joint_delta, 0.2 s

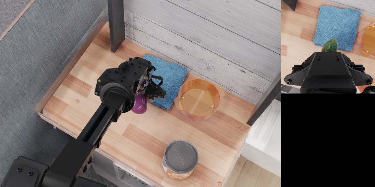R joints 13 6 28 4 41 -8, 309 70 73, 21 6 -98, 29 -96 0, 32. Camera 59 -86 764, 33 20 -92, 52 -85 0

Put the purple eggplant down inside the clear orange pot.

R379517470592454309468
